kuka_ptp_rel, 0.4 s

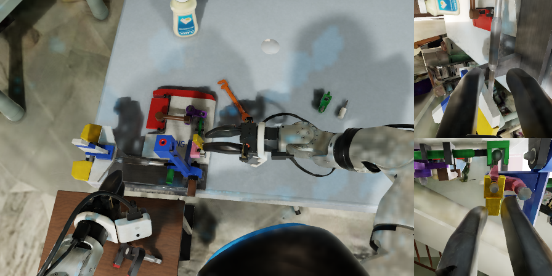R joints -80 -60 117 10 -91 44 -25, 315 -41 85, 41 89 -22, -90 43 6, 21. L joints -31 90 -51 -35 12 16 5, 289 142 94, 76 -43 -48, -43 22 -88, 19. Camera 111 33 661, 33 -11 -94, -32 -95 0

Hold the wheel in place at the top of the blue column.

R: PTP_REL {A1 0.39, A2 -3.11, A3 0.52, A4 -1.32, A5 -0.26, A6 1.07, A7 -1.86}
R: GRIP(20.3)
L: GRIP(19.7)
